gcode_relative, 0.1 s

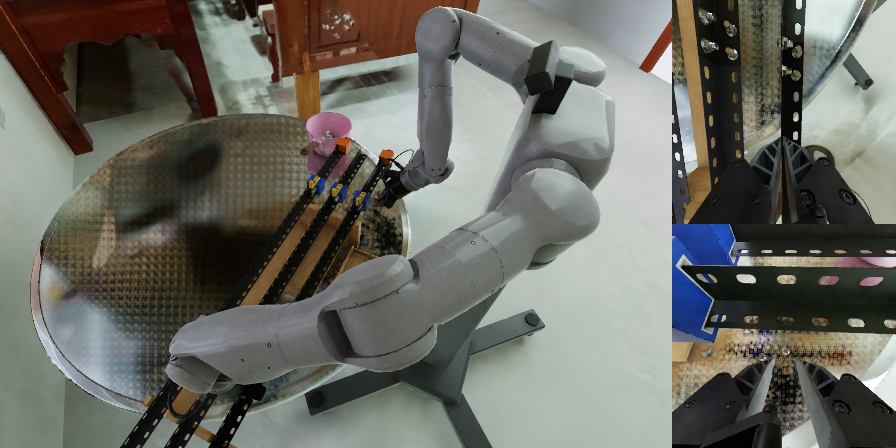R 340 -147 39, 53 1 -85, 1 -100 0, 25. L 389 527 103, -1 -6 -100, -100 -2 1, 2. Camera 120 640 940, 26 -56 -78, -91 -42 0

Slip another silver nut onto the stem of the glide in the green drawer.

T1 G91 G1 X4.2 Y-0.7 Z-4.4 A0.0 B0.0 C0.0 S23.7
T2 G91 G1 X0.0 Y0.0 Z0.0 A0.0 B0.0 C0.0 S0.0
